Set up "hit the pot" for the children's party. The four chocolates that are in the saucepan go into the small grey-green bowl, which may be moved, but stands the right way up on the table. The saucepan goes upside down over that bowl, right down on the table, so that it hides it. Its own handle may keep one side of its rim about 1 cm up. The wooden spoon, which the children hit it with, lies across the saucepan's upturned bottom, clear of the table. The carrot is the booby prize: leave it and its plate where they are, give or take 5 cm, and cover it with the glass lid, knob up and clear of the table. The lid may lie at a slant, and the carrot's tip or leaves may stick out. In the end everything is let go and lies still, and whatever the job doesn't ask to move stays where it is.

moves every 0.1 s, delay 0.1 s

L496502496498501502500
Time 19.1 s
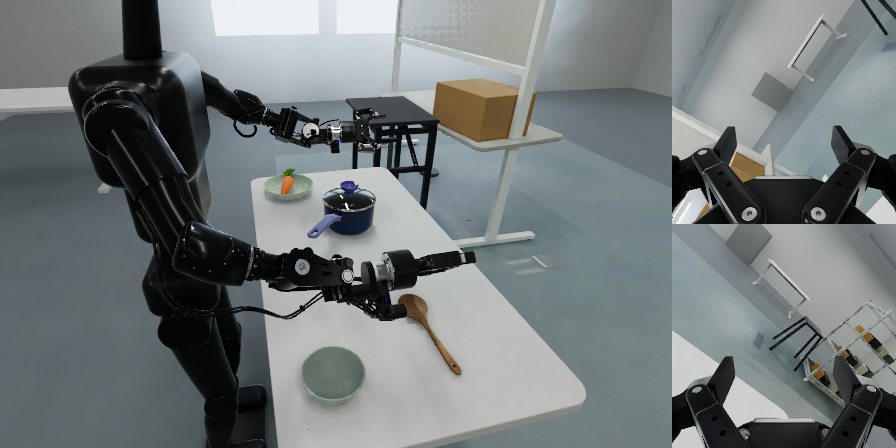C531 R564613404597503524519431430088e445588375 L546598574599498510493417555088e422576564

L493505492496502505500
L484510484492504510500
L478512478490506514500
L471515471487508517500
L467517468485508519500
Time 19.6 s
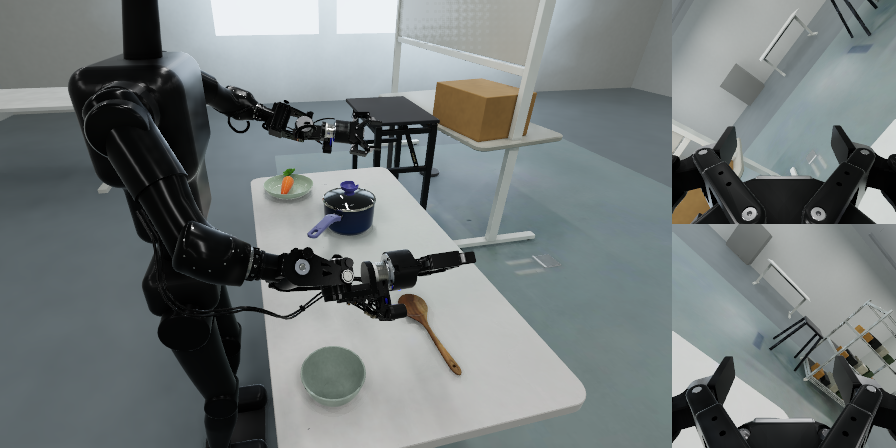C531 R564613404597503524519431430088e445588375 L538603565598519500514428568088e415573571

L465518465485509520500
L465517466485509520500
L466517466484509520500
L466517466484509520500
L466517466485508520500
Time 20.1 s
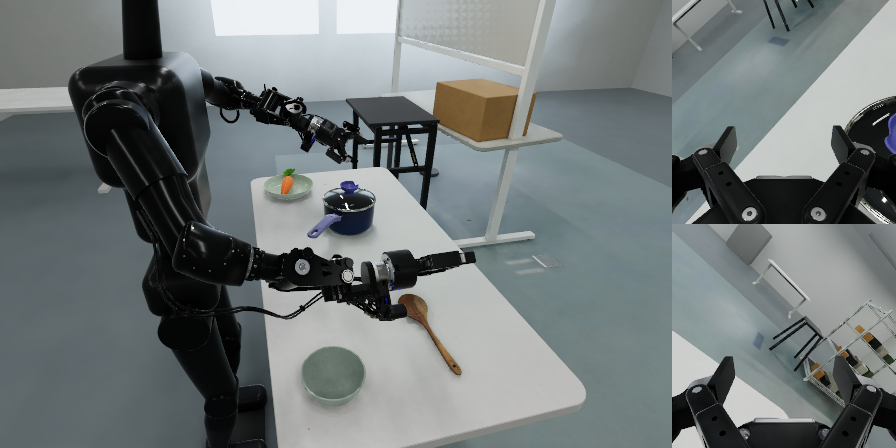C531 R564613404597503524519431430088e445588375 L520613546583550475547461579088e408568578

L467516466485508521500
L471513468486508518500
L476510473488507515500
L483509483492504511500
L490506488494503507500
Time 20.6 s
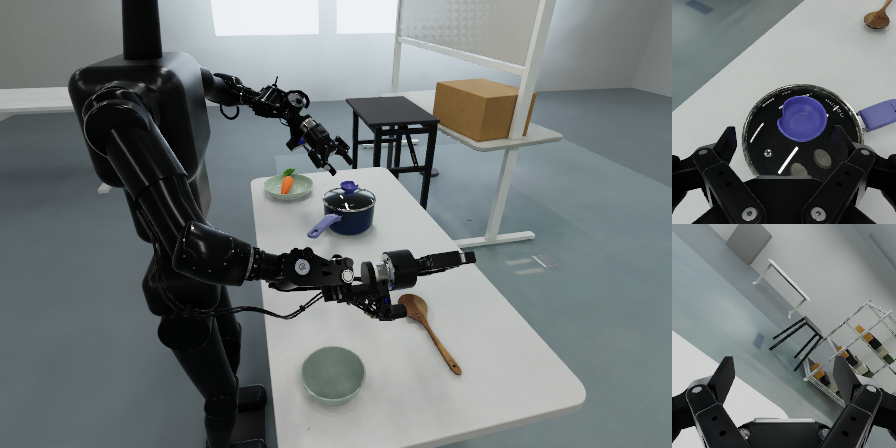C531 R564613404597503524519431430088e445588375 L506620532561564453563496577088e408566579

L495503493497502503500
L499501498
hold
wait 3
L502503497
L504506495
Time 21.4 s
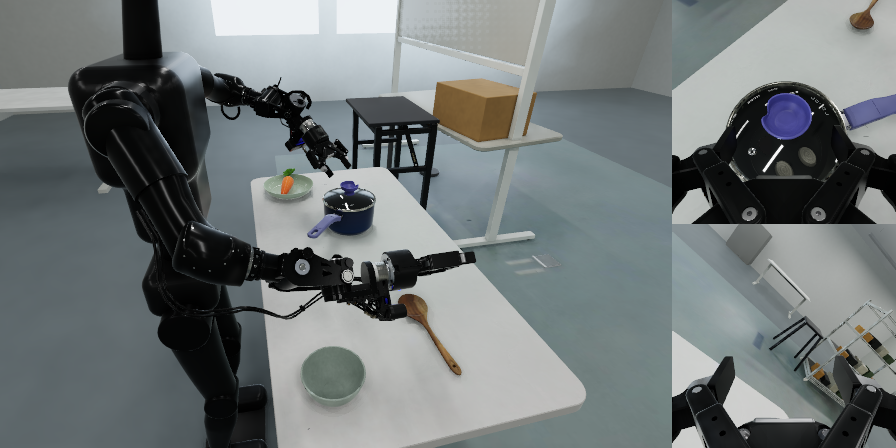C531 R564613404597503524519431430088e445588375 L505621530558564450565500576088e409567578

L509511491
L513515488
L514517485
L514517485
L511512488e513503491
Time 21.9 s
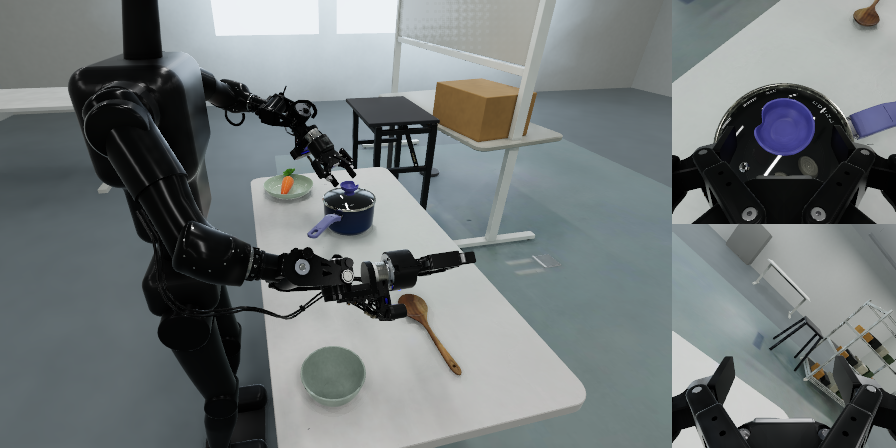C531 R564613404597503524519431430088e445588375 L510629524558565451565500576088e414570574

L508508491e510500494
L506502497500499499460
L503500499500499499460
L500499499500500500460
L500499499500500500476
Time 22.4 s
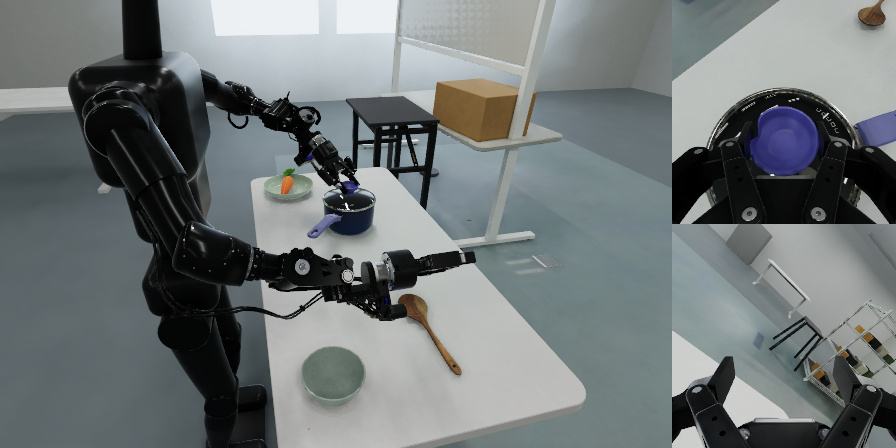C531 R564613404597503524519431430088e445588375 L512631522559565451564500577060e417571572

L500499499500500500476
L500500499500500500476
L500495499
L500490500
L501480500
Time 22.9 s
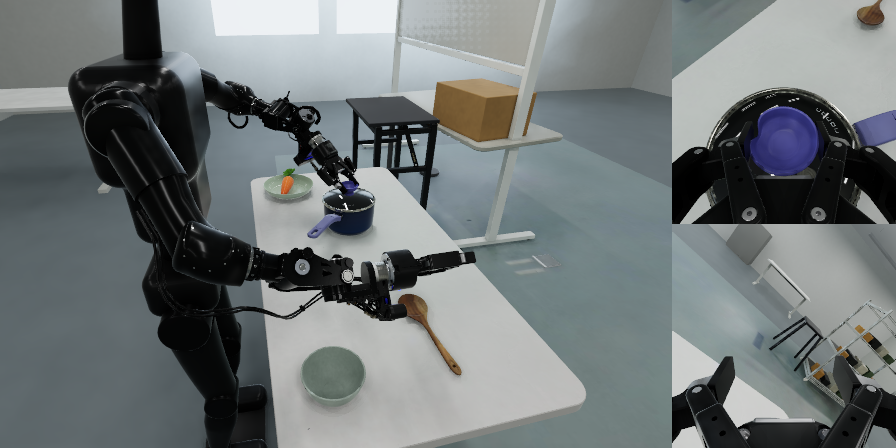C531 R564613404597503524519431430088e445588375 L512629522558565451564500577060e417570572

L502473500
L503476501
L503482502
L502490501
L502494500e501493503
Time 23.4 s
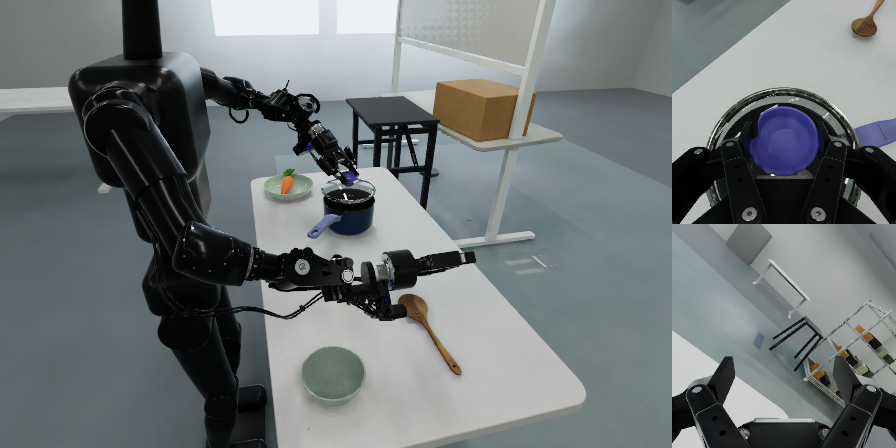C531 R564613404597503524519431430088e445588375 L512622522558565451564500577060e417567574

L501498501e501494502
L502497502
L502497501
L502498500
hold
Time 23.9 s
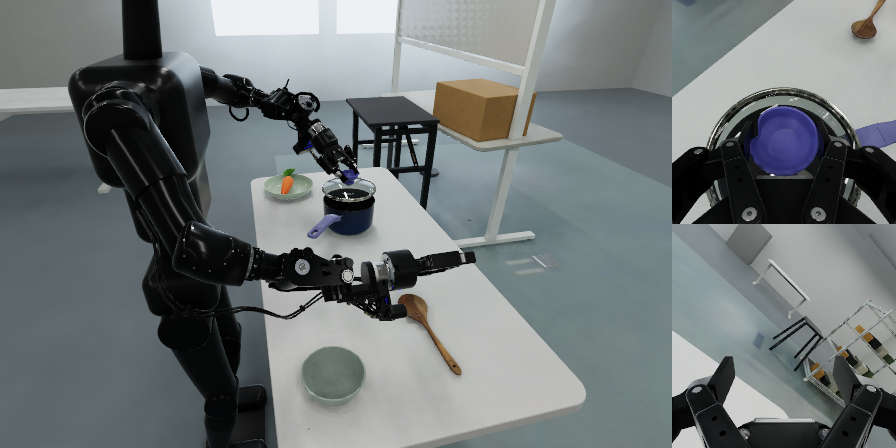C531 R564613404597503524519431430088e445588375 L512621522558565451564500577060e417566574

hold
hold
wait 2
L495500506500498500490
L490500511501496499490
L478503524502493499490
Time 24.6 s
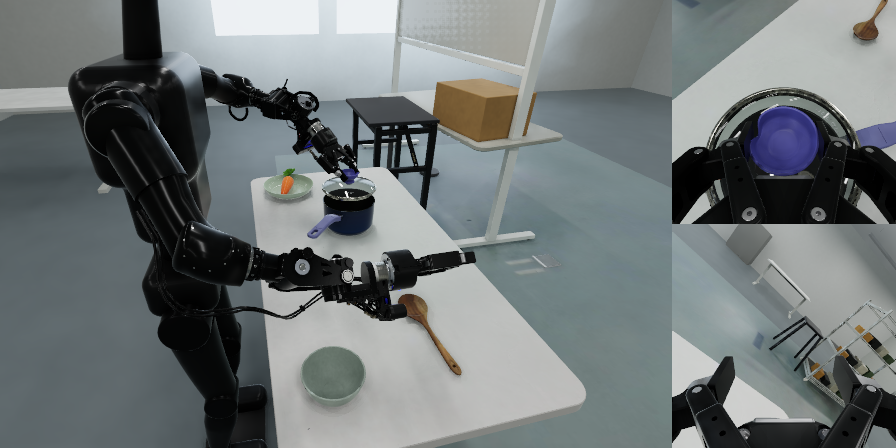C531 R564613404597503524519431430088e445588375 L511620524561564453562498578060e412565576

L469504533502490500490
L460506544504486500490
L455506549505484499490
L450509551505484500490e450469515
L449509552505484500490e455463511
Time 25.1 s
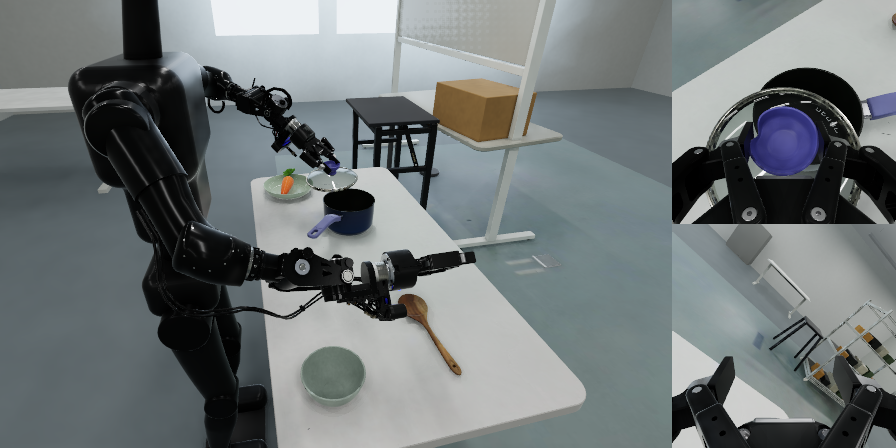C531 R564613404597503524519431430088e445588375 L494621544572563472542492591060e394558583

L452510551505484500490
L453512549505485501490
L456517544504486501490
L459519540504487501490
L461522536503488501490
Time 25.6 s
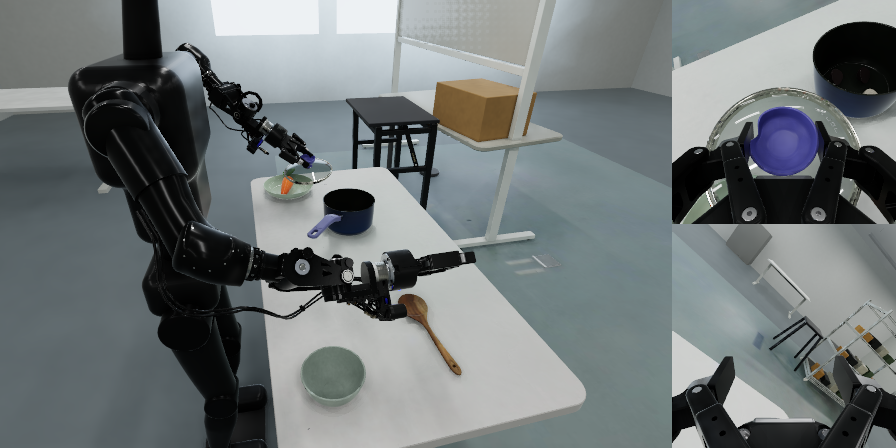C531 R564613404597503524519431430088e445588375 L472626569578562499514485598060e379545586

L464523534503489500490
L466524533503490501490
L468523531503490501490
L475521524502492500490
L480522518502494500490
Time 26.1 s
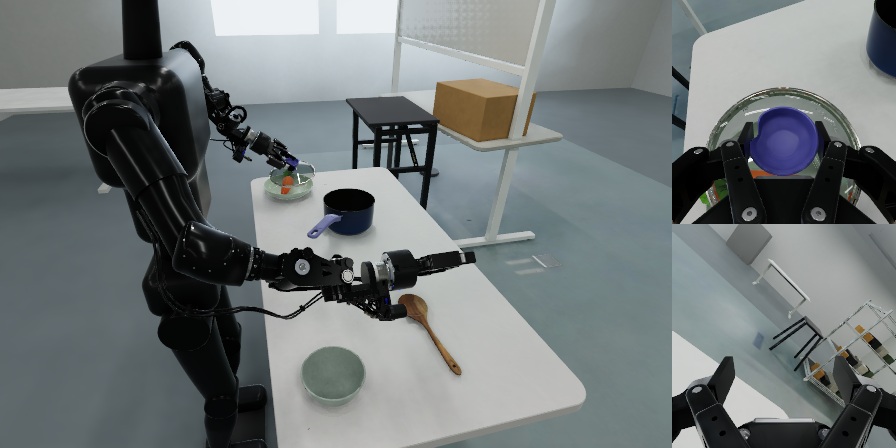C531 R564613404597503524519431430088e445588375 L460635583578561513498480598060e376544585

L488519509501497501490
L494516504
L498510500
L499507500
L499504499
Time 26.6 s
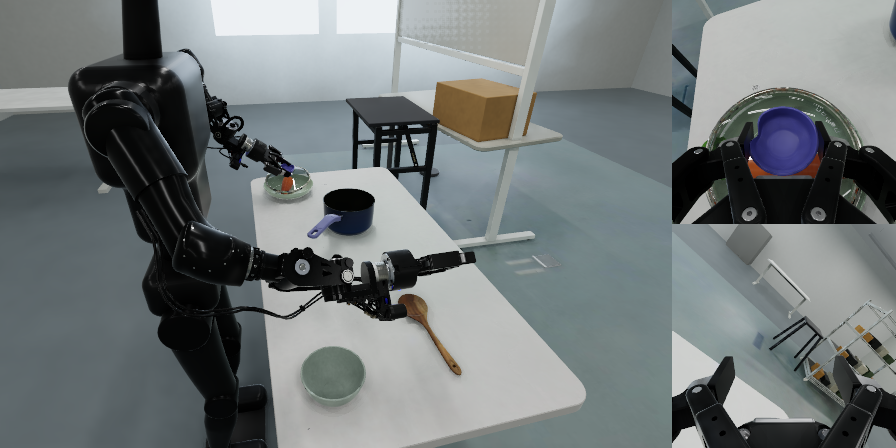C531 R564613404597503524519431430088e445588375 L457641586578561516495480598060e375549585

L498504499
L497503499
L497503499
L497503499
L497503499
L497503499
L497503499
L498502500
L498502500500499500528
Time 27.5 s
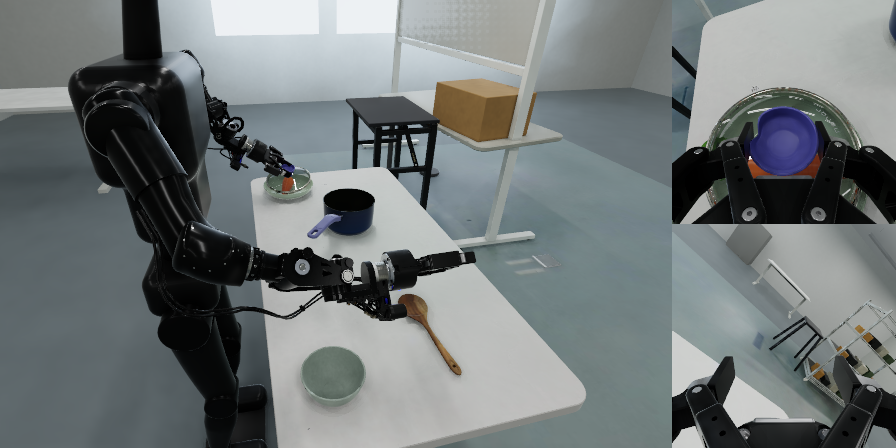C531 R564613404597503524519431430088e445588375 L457641586578561516496479598062e375550585

L498502500500499500528
L499501500500500500523
L503497501500500499506
L503497501
L502498501
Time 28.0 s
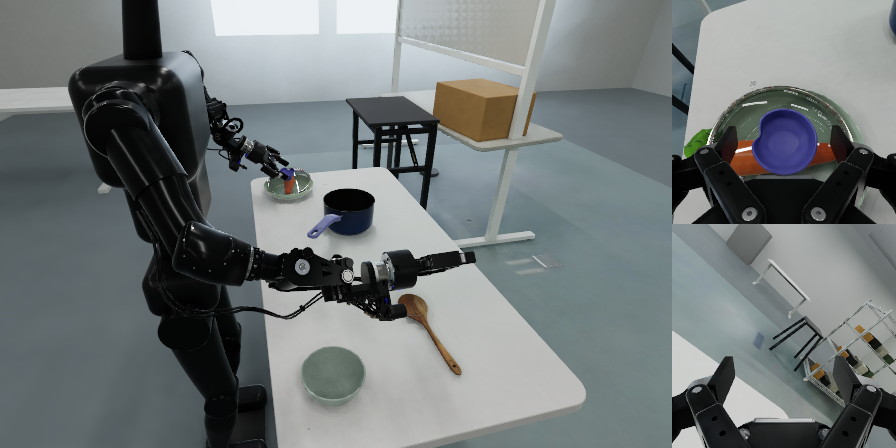C531 R564613404597503524519431430088e445588375 L456642586577561516495480598087e375549585

hold
R498497504498499499500 L500494500
R497494509495497497500 L498489500
R493487518490494494494 L496481497500501500500
R490482524486492492494 L495476496
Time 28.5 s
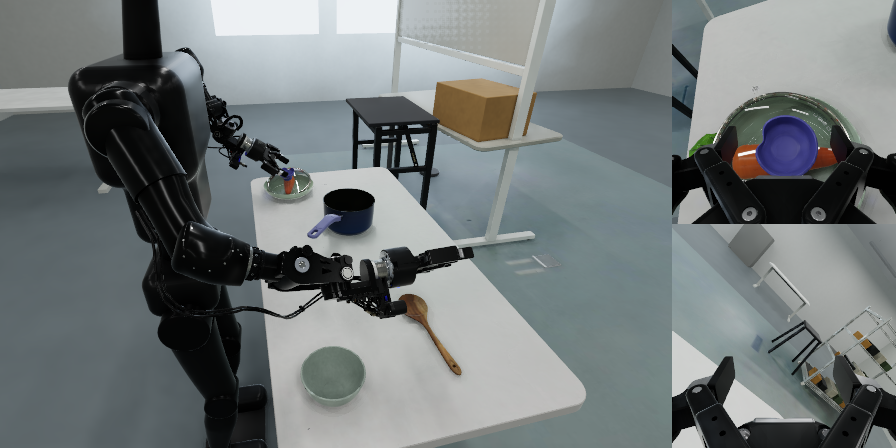C531 R563610408596500528519425436087e445587374 L456638585578561516496480598087e375546585

R487476531483489490493 L505475490499504501489
R485474535481488489500 L515478484498507502489
R485472537480488488495 L533484476497510502485
R485471538479487488500 L545491471497512502491
R485471537479487488495 L554494466496513502487
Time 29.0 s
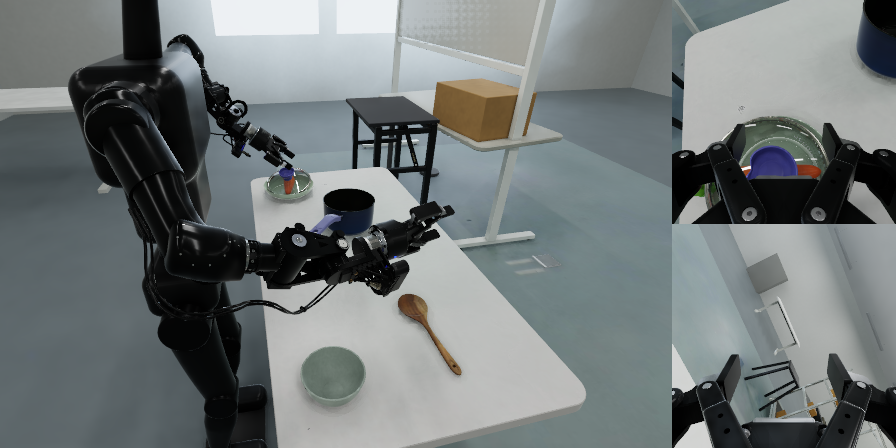C531 R555598426588496548512406470078e445582369 L466630576576565504510484598070e379542585

R485470537480487488500 L557496465495513502492
R484471538480487488495 L560494464494513501488
R485471537479488488500 L560494463494513502491
R485471537479488488494 L560494463495513502487
R485469537480487487500 L560494462495513501492
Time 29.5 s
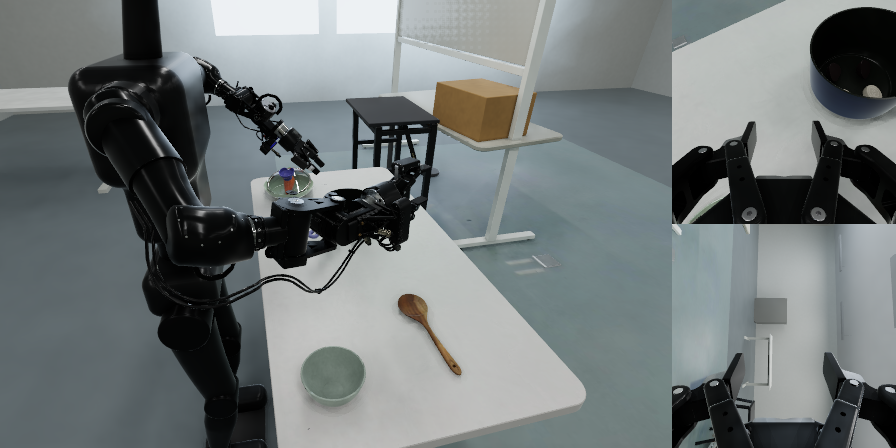C531 R548584445574502567495400508071e450572365 L492630559569570481533493594052e392558583

R485470537480487487495 L555499465495512501495
R484470538480487488500 L550502467495510501500
R486473534482489489500 L538507475497507501500
R488475530484490490500 L529509480498505501500
R491483521489493493500 L517510488
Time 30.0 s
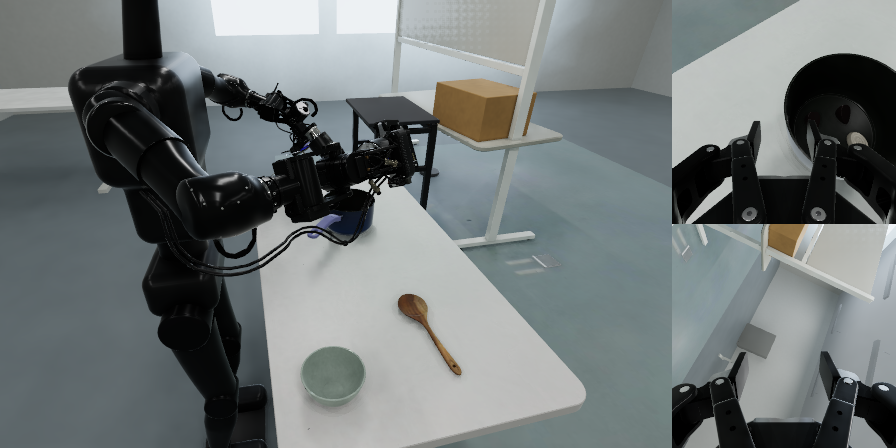C531 R541572462560514579472412537067e457562367 L513633547563571467546500589047e412567577

R494487514493495495500 L510508492
R497496507496497498500 L503505496
R499498503 L500503497
hold
hold
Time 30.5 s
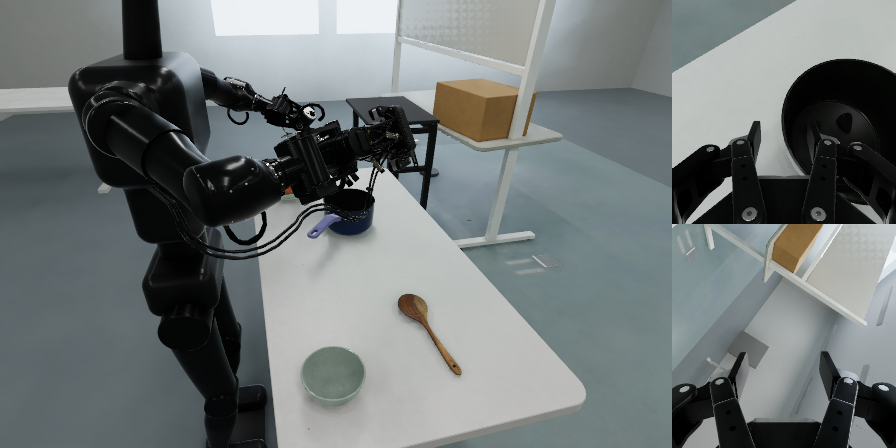C531 R539569466557517581466416541067e460558368 L515635545563570466547500588047e417569573

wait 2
L502504498
L504507498
L508514495
L511519493
L512521490
L513521490
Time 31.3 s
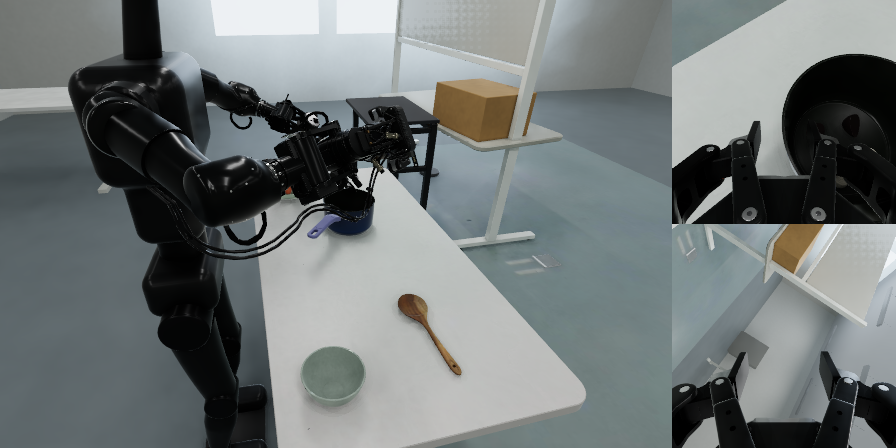C531 R539569466557517581466416541067e460558368 L519643543563571467547500588047e421572569

L510516492
L507510494
L504504497500500500460
L501501498501500500460
L500500500501500500465
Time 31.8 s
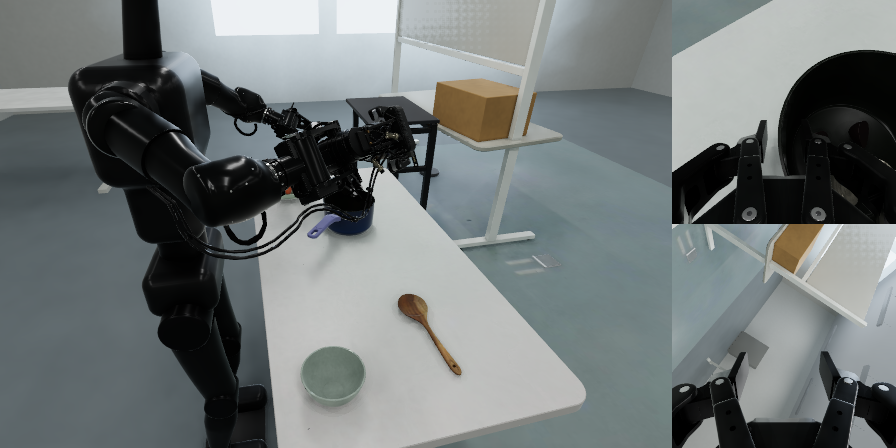C531 R539569466557517581466416541067e460558368 L522647541563571467547500588011e425574563

L500500500500500500485
L500500501500500501493
L500501501500500501493
L500500501500500500493
L500496500
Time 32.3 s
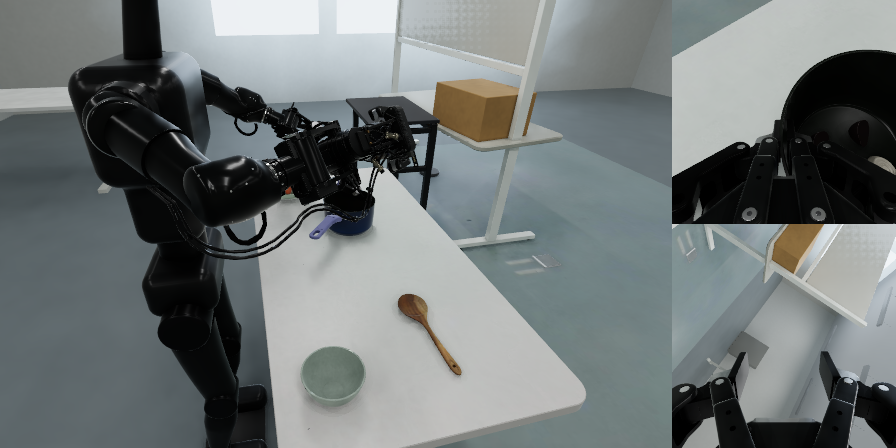C531 R539569466557517581466416541067e460558368 L522647541562571467547500588008e425574564

L500492500
L497487498497499501493
L494482497495498501493
L487481492490497503493
L482483488485497504493
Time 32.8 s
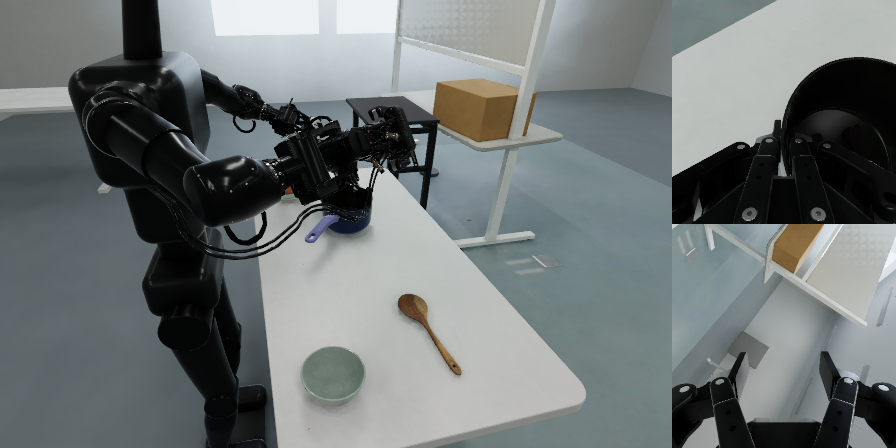C531 R539569466557517581466416541067e459558368 L519642539561571464545507589008e421573567

R494502502498498499500 L476489484481496506493
R489503504496496497500 L471494483478495507493
R477507507492492494500 L468496481477494507493
R469510510489489492500 L468497482477494508493
R459514513486486490500 L468497482478495508493e478501509
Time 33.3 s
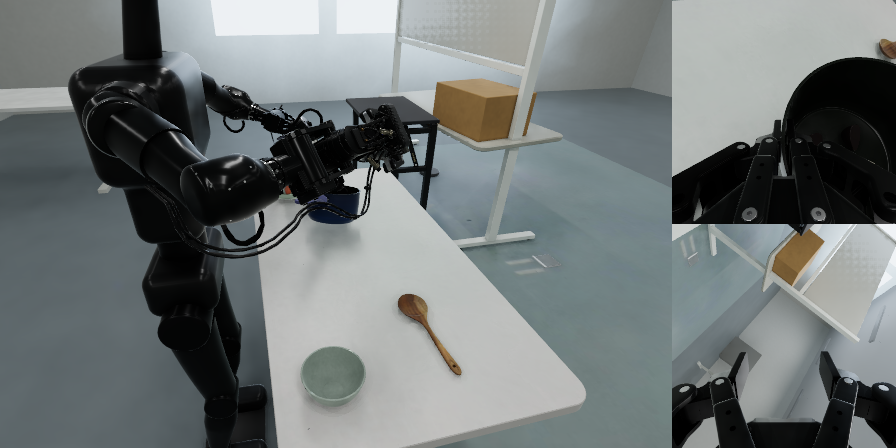C531 R531572469549522584455423546067e459557367 L504639531556562445533544584008e411575572

R454515514484484488500 L469496482478495507493e479500508
R451516515483483488500 L469495482478495507493
R452515516483483488500 L468495481477494508493
R452515516483482488500 L468494480476494508493
R451515516483482488500 L468494480476495507493
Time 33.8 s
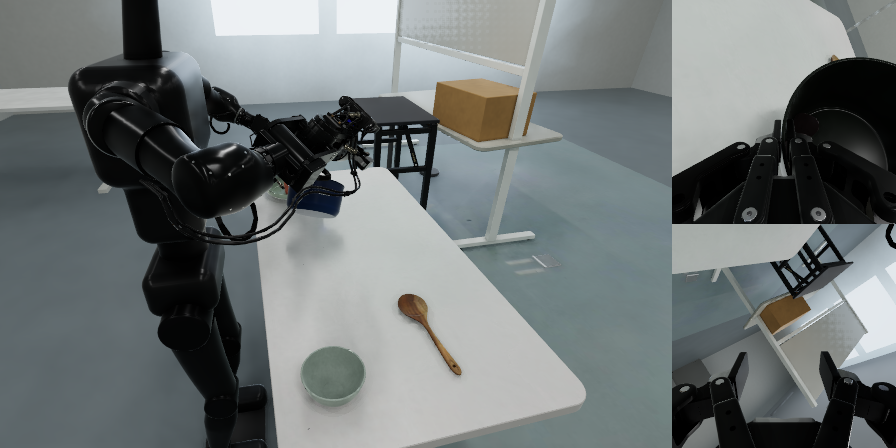C531 R507580477529540587427451547067e459552366 L488638522555546430516576563008e400577575

R451515516483483488500 L472495483479495506493
R450515517483482488500 L476495485482495506493
R451515517483482487500 L484494489487497504493e491501500
R451514517483482487500 L490494492490498502493e496500501
R455512516485484489500 L497494496495499500493
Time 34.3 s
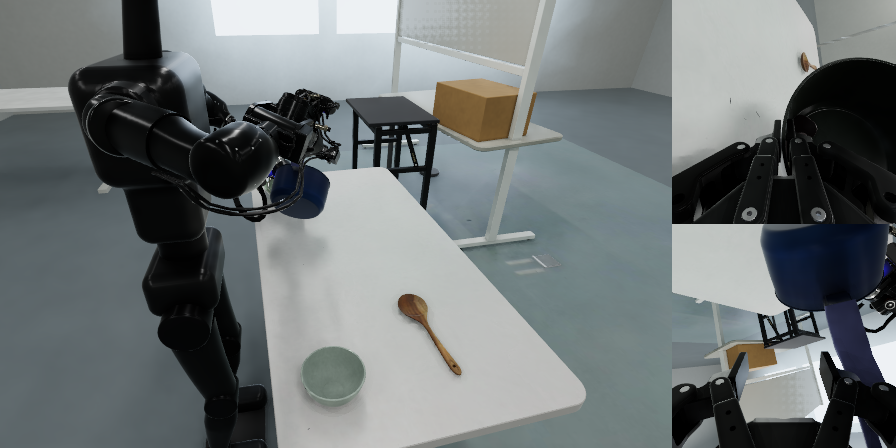C531 R483589485515562577407483532067e465548373 L477638516556533424504591542008e392580574

R460510514487486491500 L501494498497499499493
R472508510491490493500 L503494499
R481505507494493495500 L503494498
R491503503497496498500e503488508 L503494498
R496500502e501490502 L503494498
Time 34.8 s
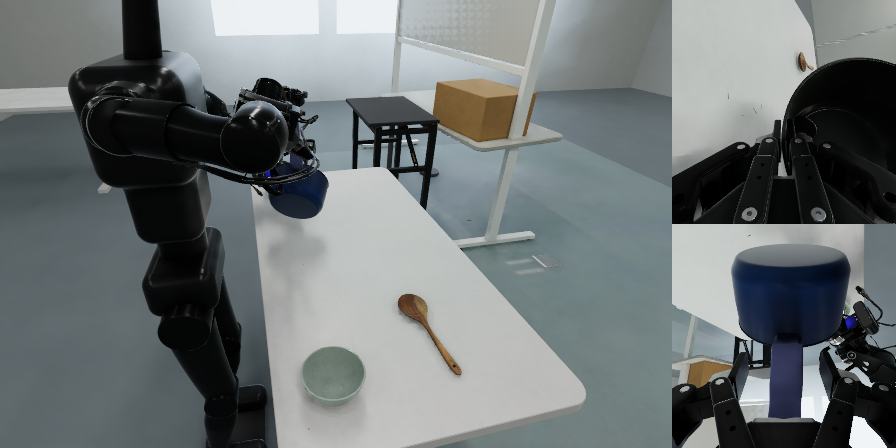C531 R470593490510572569402496518067e470544383 L477638516556532424503591541008e392579574

L502495499
R502499499 L502497499
L501498499
hold
hold
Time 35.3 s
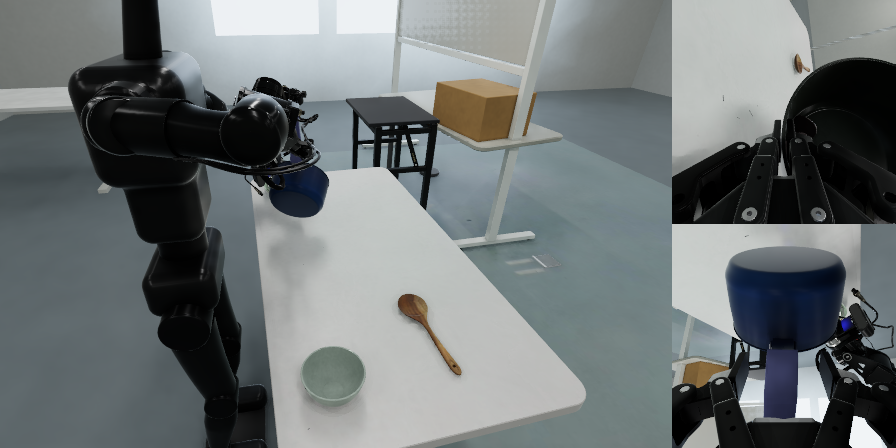C531 R470593489510572569402497518067e470542384 L477637516557530424504592539008e392580574

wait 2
R501500505
R502500509
R504501517500499501500
R505501523500498502500
R504501520e505492519
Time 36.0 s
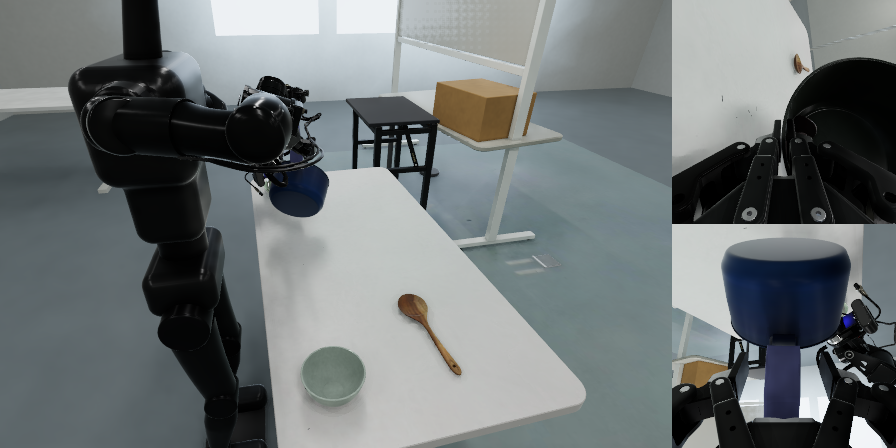C531 R472593495508571569402495517067e471542388 L477637516557530424504592539008e392580574

R503501514500499501500e503490514
R502501507500500501460
R501501502500500500460
R500500500500500500460
R500500500500500500464
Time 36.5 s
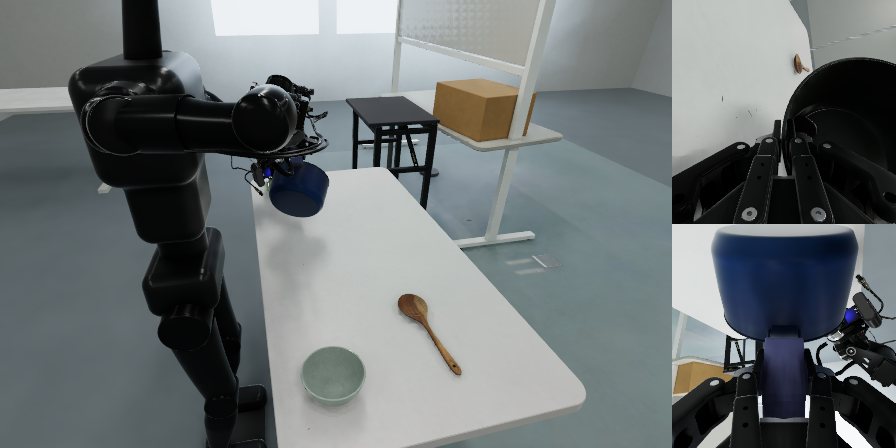C531 R473593499507571570401494516036e472540393 L477637516557530424504592540008e392580574

R500501500500500500465
R500501500500500500465
hold
L500500500500501500532
L500500500500501500532
L500502501501500500525
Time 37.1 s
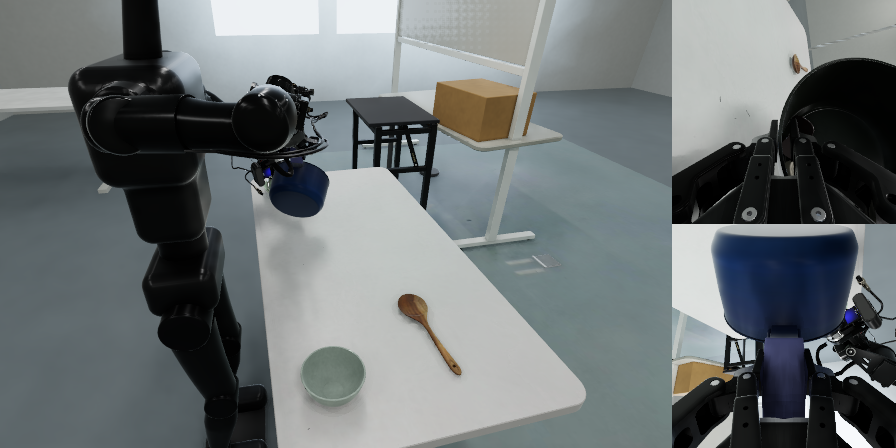C531 R472594498507572569401494516036e472540393 L478635515557529423506592538032e392580574

R501497502 L498505502501500501507
R501497502 L498504501
R500497501 L499503501
R500498501
hold
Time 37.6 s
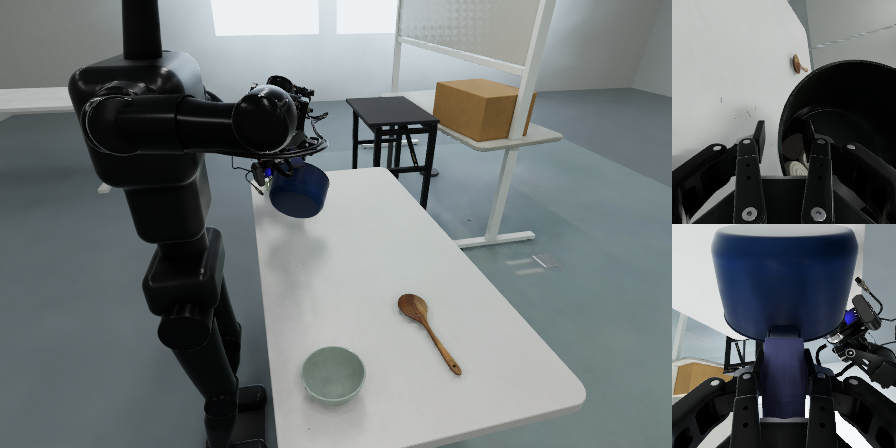C531 R473593499507572569401494516036e472540392 L477637516557530423505592539039e392579575

R502500496500502501490 L497499503
R504501491501503502490 L494497507
R509504480502506504490 L492494514503499499500
R512507472502508506490 L493492518506499499500
R516509462502511508490 L498489522511498498500
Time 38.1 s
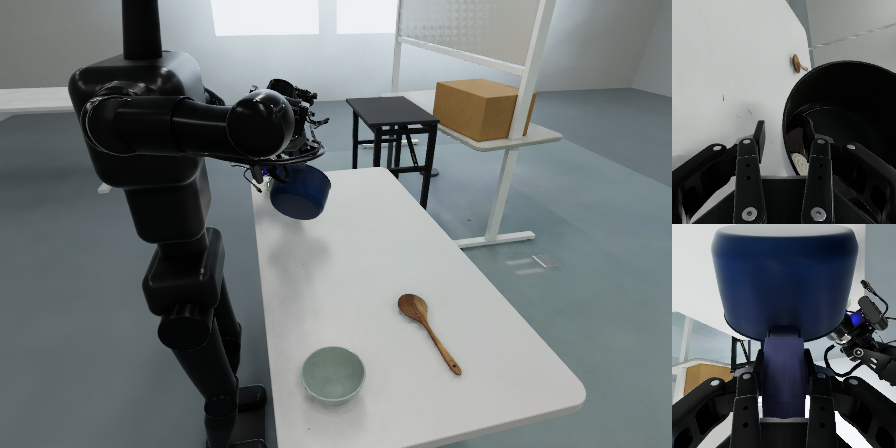C531 R476595490509570571404487525036e468542382 L475634521558533425506589545039e389574578

R519510456503514509490 L502486523515497497500
R521512450503516510490 L508484521520497495500
R521512448504516511490 L512484519523497495500
R521512448504516511490 L515482517523497494500
R522512448504516511490 L516481516524497494500
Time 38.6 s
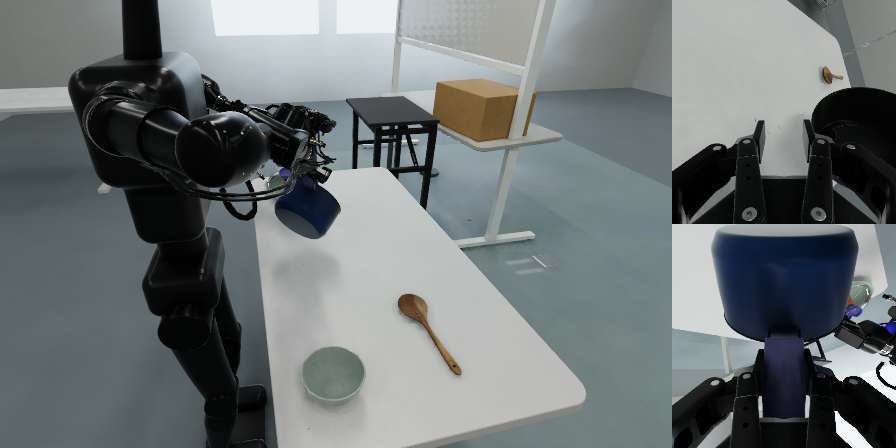C531 R485599469515567573416471545036e458543365 L480628530564551443509570571039e386565582

R522512448504516511490 L517481516524496494500
R522513447503516511490 L518479515523497494500
R521513447503516511490 L515481514520498494500
R520513447504516511490 L514483512518498494500
R515511447503516510490 L510488508513498496500
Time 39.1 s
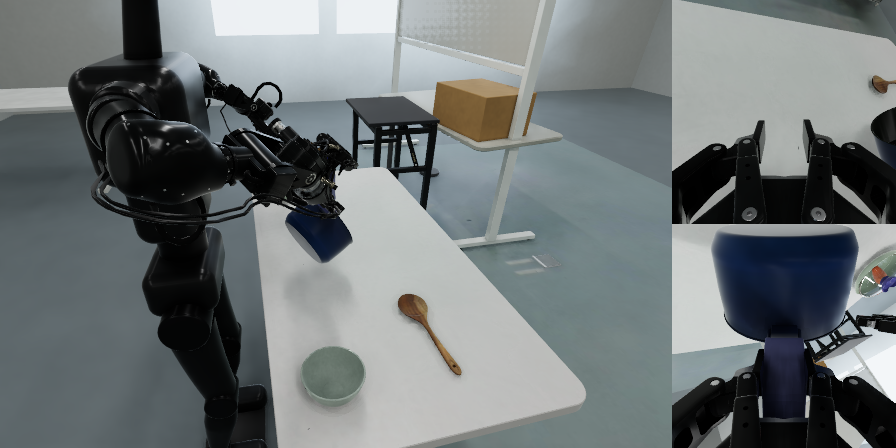C531 R497605441523565572440452563036e442540351 L488619539573562471508534594039e388559584

R510509446502516509490 L507491503508499498500
R502504447502516508490 L503496501503500499500
R497502446502517507490 L501498500
R488499447501516506490
R483498447500516505490
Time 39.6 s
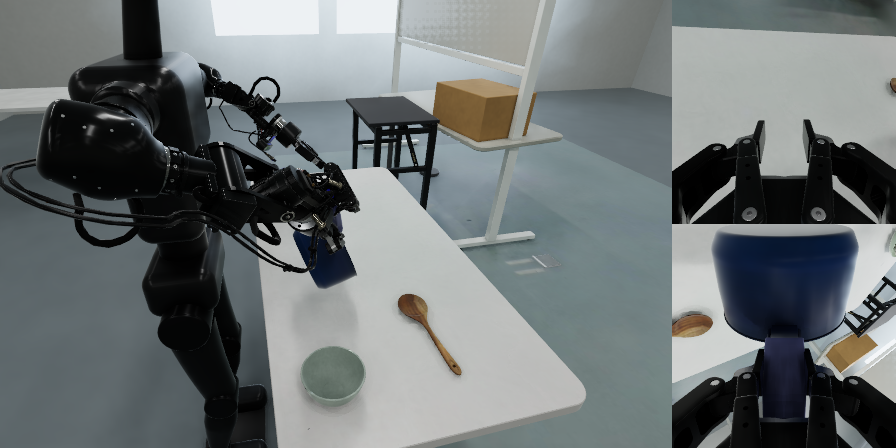C531 R496606414536566566465444575036e426532346 L489618539574562474509530595039e389559584

R481496447500516504490
R480496446499516504490
R480496446499516505490
R480495446500516505490
R480495447500516504490
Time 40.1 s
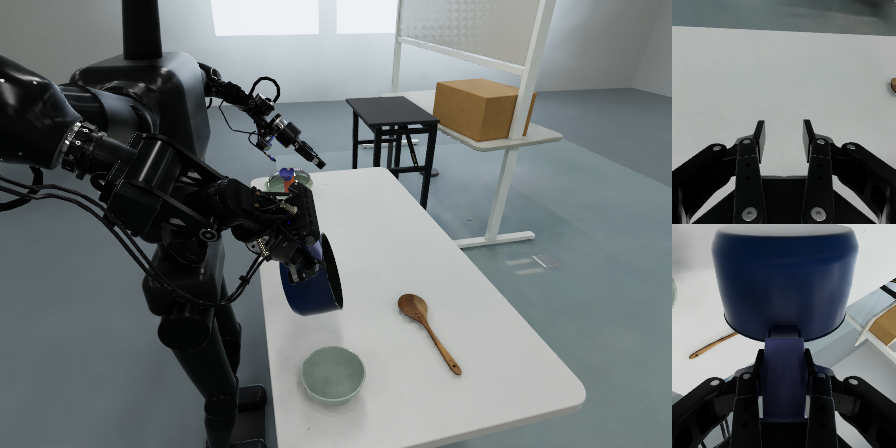C531 R488603391547569555487443582036e410521347 L489618539574562474509530595039e389559584

R480496446500517504490
R481496447500517504490
R482495449500516504490e485483511
R484496457500513504490e490487509
R486498464500511503490
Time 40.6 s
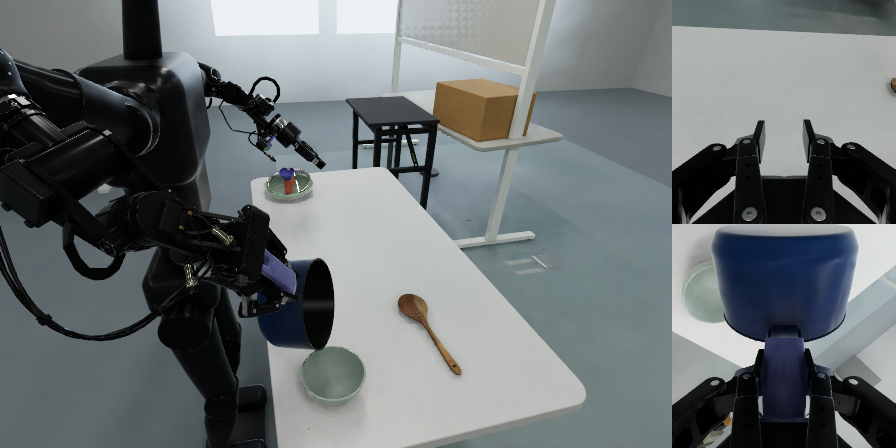C531 R480601366556572541512444582036e400513351 L489618539574562474509530595039e389559584

R490498476500508502490
R493498484501506502490
R496499493501503501490
R497500497
R498500500
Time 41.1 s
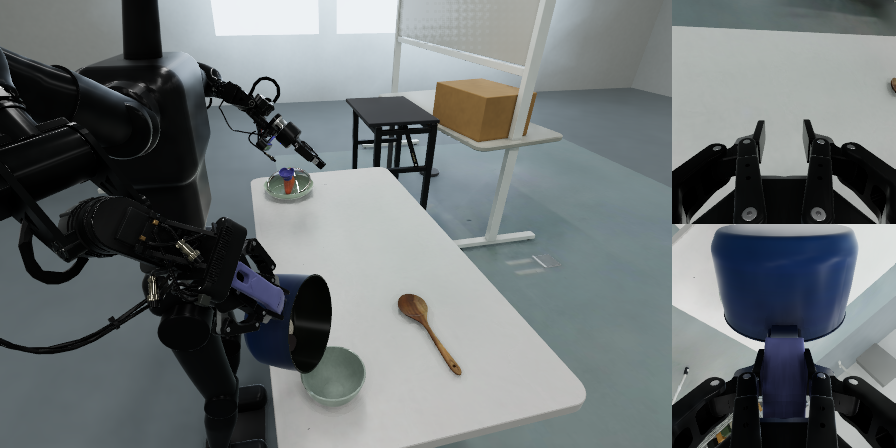C531 R477600358558573536520445581036e398511353 L489618539574562474509530595039e389559584

hold
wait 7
R501501500501502502490
R503501499502503503490
R507502499504506505490
R509503498505509507490
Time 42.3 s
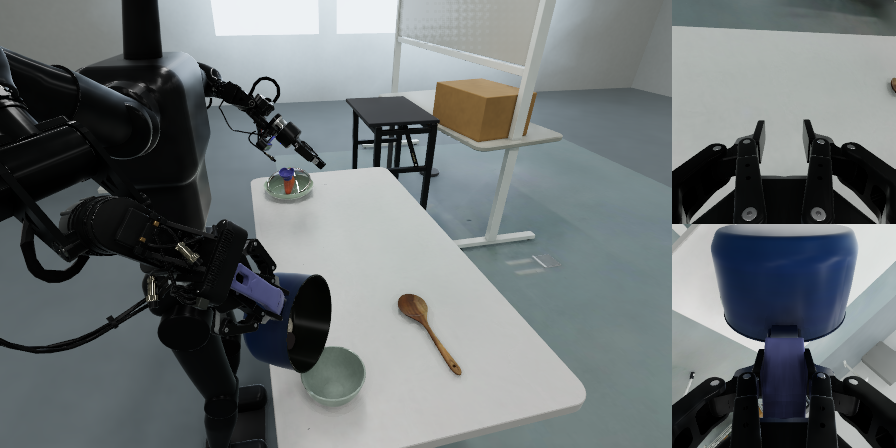C531 R478600358556575536527442577036e399512353 L489618539574562474509530595039e389559584

R510504498506510508490
R511504498506511509490
R510504497506511508490
R509504498506510507490
R506505496506510506490
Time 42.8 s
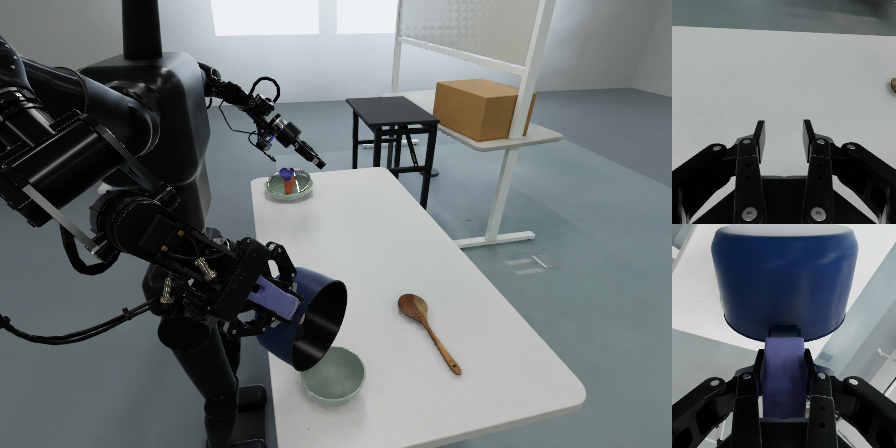C531 R482602357552578534550440562036e403513351 L489618539574562474509530595039e389559584

R505505496506509505490
R503505495506509505490
R503505496506509505490
R502505496506509505490
R502505496506509505490
